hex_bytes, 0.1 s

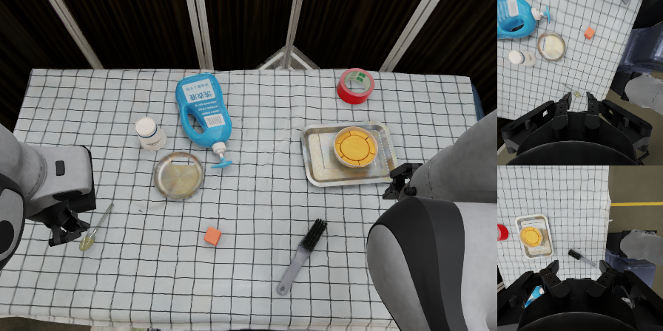R 240 519 103, 2 100 -2, -4 -2 -100, 85. L -296 572 128, -2 100 -2, 26 -2 -97, 32. Camera 827, 1 93 37, 100 -1 0

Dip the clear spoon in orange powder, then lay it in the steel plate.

8008008008008008000047D67B58927F47E9725A09
